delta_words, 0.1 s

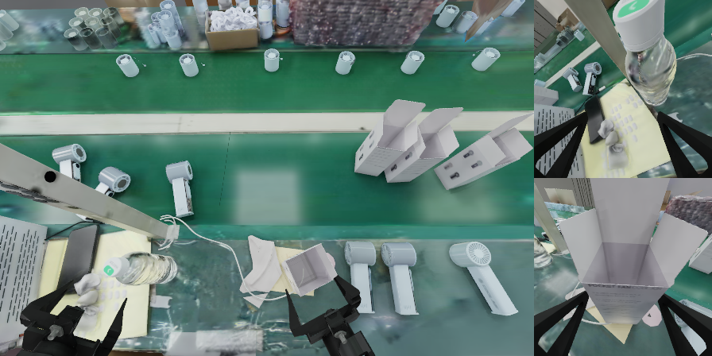R 83 533 -17, -39 32 86, 90 -5 43, 99. L -337 492 -38, 0 62 78, 85 41 -33, 99. Camera 643, -1 92 39, 100 2 0

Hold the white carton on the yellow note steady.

R right 21 up 18 near 27 tipaway 0 close 10
